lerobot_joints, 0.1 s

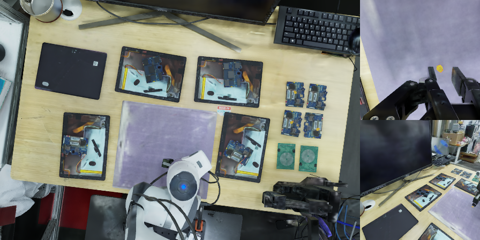R joints -3 4 -1 -163 7 167 -4, 361 -30 40, 0 1 -100, 11 99 1, 28. Camera 522 1 1103, -1 0 -100, 13 -99 0
{"j1.pos": -2.6, "j2.pos": 3.7, "j3.pos": -0.8, "j4.pos": -162.7, "j5.pos": 6.6, "j6.pos": 167.4, "j7.pos": -4.3, "grip.pos": 32}

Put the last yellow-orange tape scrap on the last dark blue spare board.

{"j1.pos": -2.5, "j2.pos": 5.8, "j3.pos": -0.6, "j4.pos": -161.6, "j5.pos": 6.7, "j6.pos": 169.1, "j7.pos": -4.5, "grip.pos": 32}
